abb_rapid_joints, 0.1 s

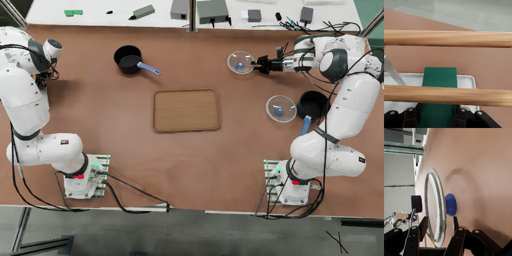R joints -15 47 10 -103 78 118 -54, 650 -388 55, 23 89 -39, -12 -37 -92, 46. L joints 10 40 18 -111 50 136 -132, 480 911 30, -29 65 -70, 91 40 0, 50. Camera -224 -22 1153, 38 0 -93, 2 -100 1
T_ROB_R: MoveAbsJ [-15.3,46.8,10.0,-102.8,78.4,117.7,-54.4], vmax, fine, tool0;
T_ROB_R: g_MoveTo 45.6;
T_ROB_L: MoveAbsJ [10.2,39.9,17.9,-110.7,50.1,135.8,-132.4], vmax, fine, tool0;
T_ROB_L: g_MoveTo 49.8;

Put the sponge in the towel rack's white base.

T_ROB_R: MoveAbsJ [-14.7,49.2,10.6,-100.6,79.7,118.7,-55.8], vmax, fine, tool0;
T_ROB_R: g_MoveTo 45.3;
T_ROB_L: MoveAbsJ [10.5,41.3,17.8,-109.9,50.2,136.4,-131.6], vmax, fine, tool0;
T_ROB_L: g_MoveTo 9.8;
